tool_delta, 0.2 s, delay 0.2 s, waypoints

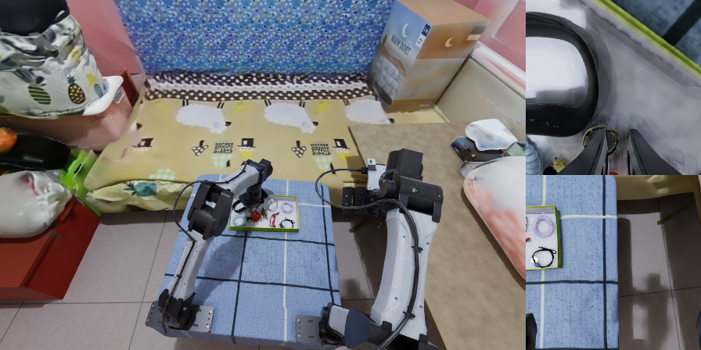R 289 542 344, 5 87 49, 100 -1 -8, 98. L -21 853 513, -2 100 -2, 83 3 56, 15. Camera 869, 2 78 63, 100 -2 0

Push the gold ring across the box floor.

R500500500500500500500 L510517501500500500499
